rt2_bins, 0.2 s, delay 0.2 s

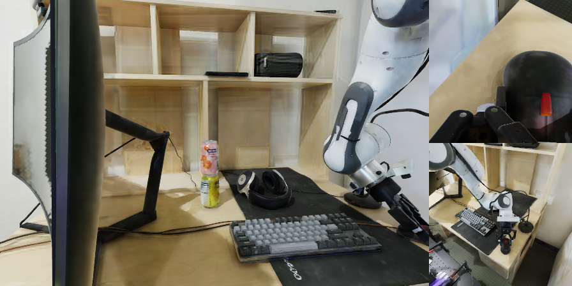R 433 -261 25, -61 -43 -67, -58 82 1, 62. Camera 11 383 351, 98 -15 -16, -15 -99 0

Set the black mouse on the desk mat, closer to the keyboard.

0 128 128 128 129 128 128 192
